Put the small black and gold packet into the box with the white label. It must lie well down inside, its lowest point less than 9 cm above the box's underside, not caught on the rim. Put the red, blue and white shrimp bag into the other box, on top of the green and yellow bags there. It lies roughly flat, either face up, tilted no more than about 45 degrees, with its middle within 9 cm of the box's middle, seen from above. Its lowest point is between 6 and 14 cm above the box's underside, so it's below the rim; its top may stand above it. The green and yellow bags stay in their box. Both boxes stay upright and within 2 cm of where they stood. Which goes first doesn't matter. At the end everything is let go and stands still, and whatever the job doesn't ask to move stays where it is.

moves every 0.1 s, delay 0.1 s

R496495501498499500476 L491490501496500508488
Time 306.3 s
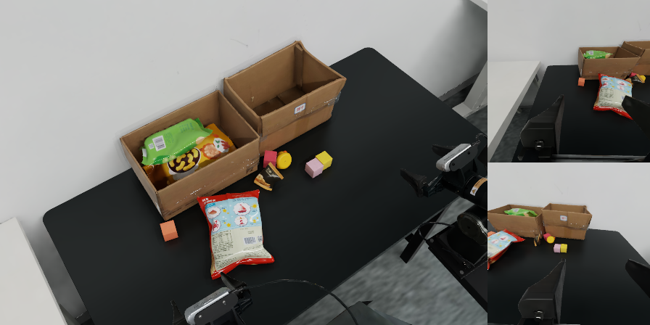C554 R599713408447534577580492559101 L475715330450537578585503553101

R491490502495497500476 L483479502491500517488
R484483504493496500488 L476467506488501525495
R478476507493495501500 L473458510486502530500
R470475511492494501500 L472457515485504531500
R465477514491493501500 L473459519484506532500
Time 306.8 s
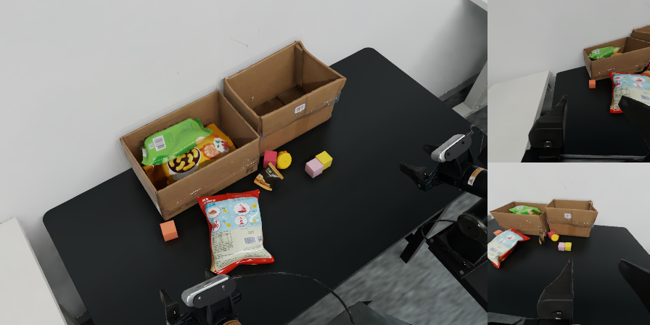C554 R593709410444544570577497564077 L466705332441536572580536548089

R459481516491494501500 L476463524484508531500
R455485517491494500500 L478466528484510530500
R453491517491495500500 L479470532484512529500
R452495517492495499500 L480473535484513528500
R452501515493495499500 L483479539484516527500
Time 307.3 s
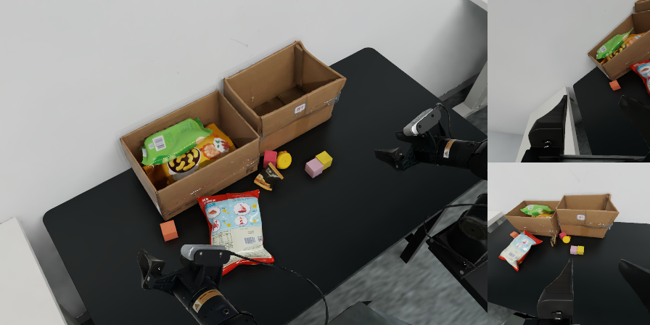C554 R576706415439556556571507570077 L457694342438529573562575523089

R452505513494495499500 L484484541484517526500
R453509511494495499500 L487491543484520525500
R453512510494495499500 L489496544484521524500
R454515508495495499500 L492504545485523521500
R454518506495496499500 L493509545485524520500
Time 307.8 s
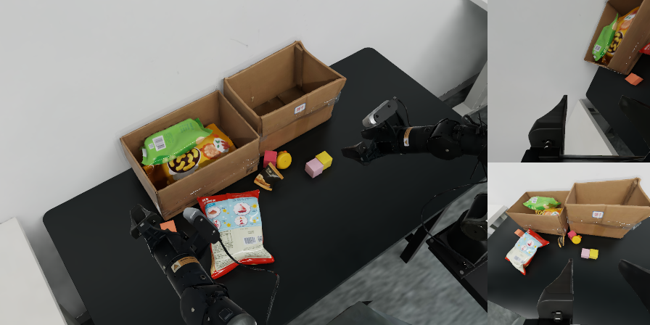C554 R559712419439565545567511573077 L451692360450530581535593488089

R455521504495496499500 L496517543487526518500
R456523503495496499500 L498523541487528517500
R458525501495496499500 L503529538489530515500
R460526500496497499500 L505534535490531513500
R462529498496497499500 L510540529491532511500
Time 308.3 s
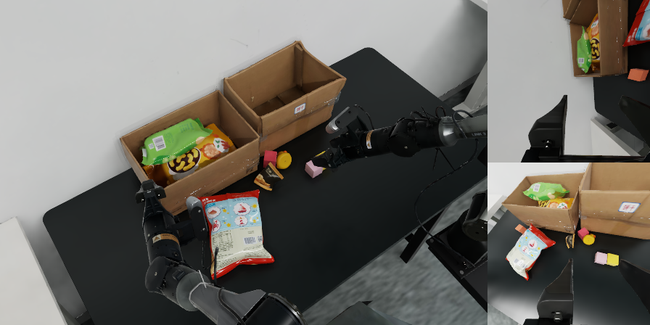C554 R544722420440571537564514576077 L449703375473539588508592462089

R463530498496497499500 L512543524493533509500
R466530498497498500500 L517547517495534506500
R468529498497498500500 L520550512496534504500
R473526499 L524552505497534501500
R476524499498499501500 L527553500499535499500
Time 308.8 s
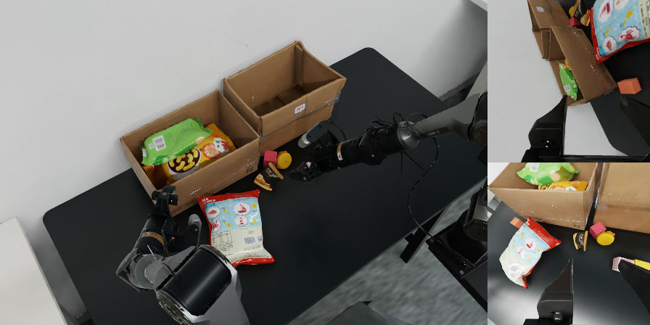C554 R532736418442576530562516577077 L455723383512547587481587455089

R480520501 L528549497500531497500
R482517502 L528544496501527497500
R485513503 L522533498501519497500
R487510503 L517525501501513498500
R490505502 L510513503501507499500
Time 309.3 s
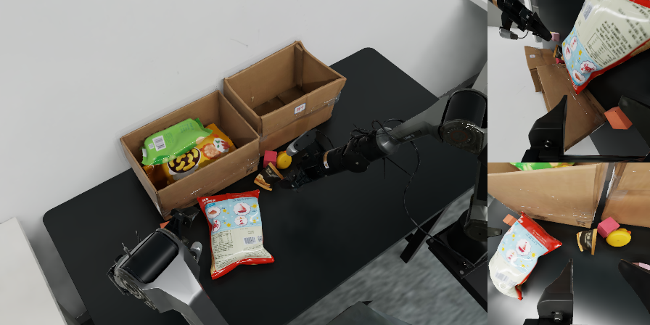C554 R527746419443577529562518576077 L465744382545547575469588464089

R492501501 L507504503501504499500
R493499501 L504500502
R494499501 L503499502
R494499501 L503499502
R494499500 L503499502
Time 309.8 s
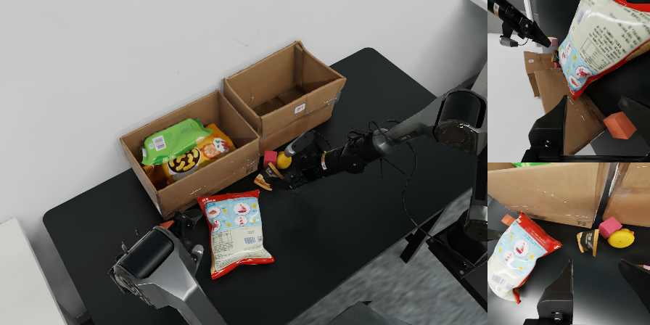C554 R526746419443577529562518576077 L466745382547547574468588465089

R496499500 L502499501
R497499500
hold
hold
hold
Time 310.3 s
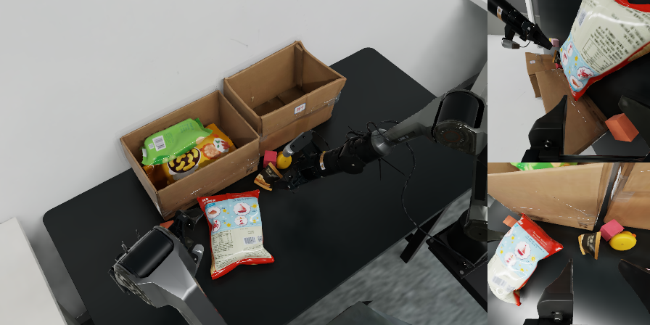C554 R525746419441576529561518577077 L467745383548546574468588466089

hold
R494507503 L507504504500502500500
R488513506500499500500 L514507507500505500500
R480521510500498500500 L522511512500509500500
R475525513 L526514515501510501500
R477524513499498500500 L524513514501509501500
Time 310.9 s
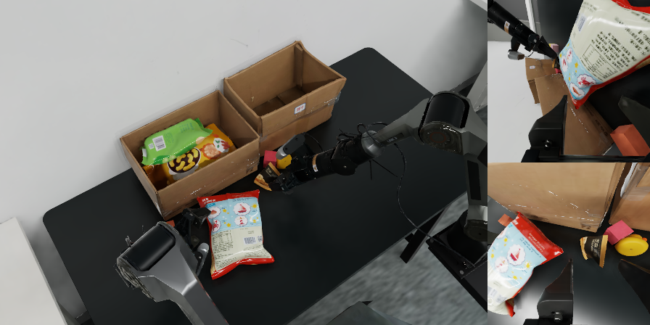C554 R518753421441576528560518578077 L473748386555546569465588468089

R481520511 L521511512501508501500
R487515510 L514507510501505500500
R491511509 L510505508500504500500
R496506507 L505503505
R499502505 L502501503
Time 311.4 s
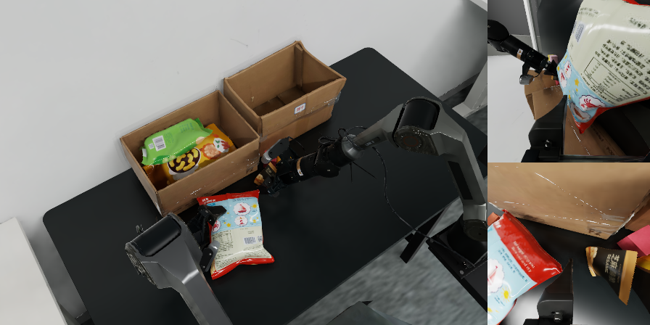C554 R512760424441576526558518580077 L480752390561546564462588472089

R501500504
R502499504
R502500504
R502500503
R502500503
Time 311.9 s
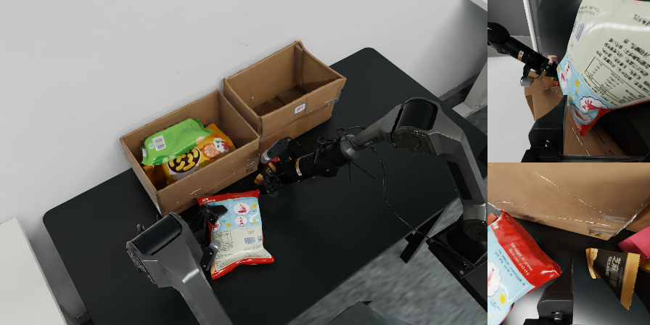C554 R512760424441576526558518579077 L480752390561546564462588472089

R501500502
hold
hold
hold
hold
R501500500500499500460 L499500501500500500460
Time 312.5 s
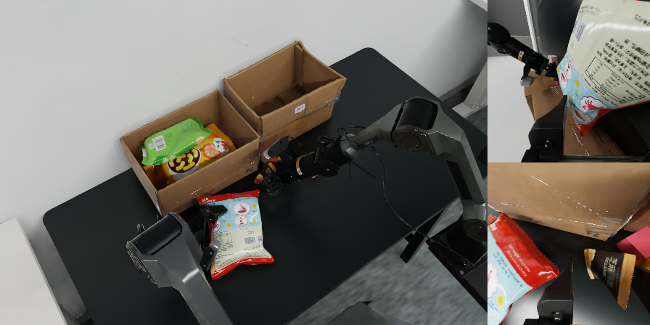C554 R512760425441576527559518579077 L480752390561546564462588472089

R501500500500499500460 L499500501500500500460
R500500500500500500460 L499500500500499500466
R500500499500500500466 L500499500501500500471
R500500499500499500479 L500499500501500500471
R500500499500500500484 L500499500500500500471
